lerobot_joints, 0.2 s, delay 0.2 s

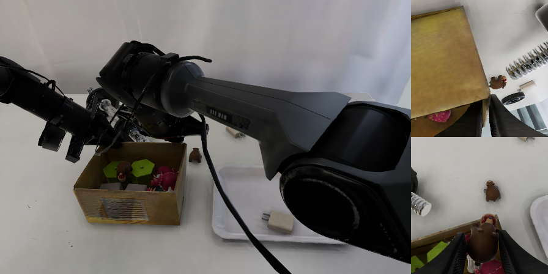R joints 50 135 -125 -27 68 76, 424 54 139, 56 -12 -82, -29 -95 -6, 31. L joints -1 126 -93 -52 67 -55, 458 183 95, 17 -66 -73, 96 -5 27, 6. Camera -8 -16 457, 80 1 -60, 0 -100 -1
{"right_j1.pos": 50.2, "right_j2.pos": 135.2, "right_j3.pos": -125.1, "right_j4.pos": -27.2, "right_j5.pos": 68.3, "right_j6.pos": 75.6, "right_grip.pos": 31, "left_j1.pos": -0.6, "left_j2.pos": 125.8, "left_j3.pos": -92.7, "left_j4.pos": -51.8, "left_j5.pos": 67.3, "left_j6.pos": -55.1, "left_grip.pos": 6}

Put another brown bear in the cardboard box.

{"right_j1.pos": 53.4, "right_j2.pos": 141.6, "right_j3.pos": -130.7, "right_j4.pos": -28.2, "right_j5.pos": 68.1, "right_j6.pos": 75.2, "right_grip.pos": 27, "left_j1.pos": -0.6, "left_j2.pos": 125.8, "left_j3.pos": -92.7, "left_j4.pos": -51.8, "left_j5.pos": 67.3, "left_j6.pos": -55.1, "left_grip.pos": 1}
